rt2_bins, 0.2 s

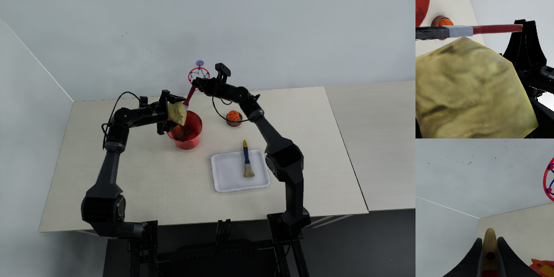R 527 39 334, 60 73 -31, 22 -53 -82, 12. L 382 106 357, 46 -73 -51, 51 -25 82, 85. Camera -118 12 1071, 47 -1 -88, -5 -100 -2

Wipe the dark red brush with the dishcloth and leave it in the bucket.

0 128 129 127 128 128 129 230 128 128 128 128 128 128 75
